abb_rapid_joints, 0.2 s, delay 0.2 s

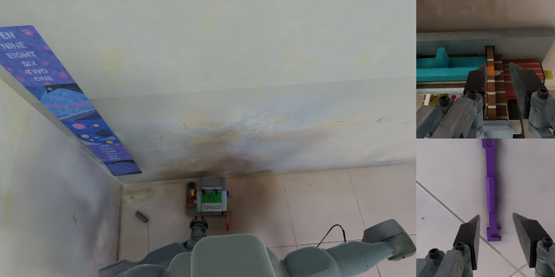R joints -16 16 -114 107 -41 -27 -12, -15 -387 57, 0 0 -100, 65 76 0, 34. L joints 60 -56 42 -101 116 -7 62, 284 76 76, 55 -3 -84, 6 100 0, 22. Camera 64 36 1572, 41 -3 -91, -8 -100 -1
T_ROB_R: MoveAbsJ [-16.3,16.3,-114.0,106.8,-41.1,-26.6,-12.5], vmax, fine, tool0;
T_ROB_R: g_MoveTo 34.5;
T_ROB_L: MoveAbsJ [59.6,-55.9,42.0,-101.4,116.0,-6.9,61.8], vmax, fine, tool0;
T_ROB_L: g_MoveTo 22.3;

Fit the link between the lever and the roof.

T_ROB_R: MoveAbsJ [-18.4,15.6,-111.7,106.5,-41.2,-26.2,-12.4], vmax, fine, tool0;
T_ROB_R: g_MoveTo 35.2;
T_ROB_L: g_MoveTo 22.5;
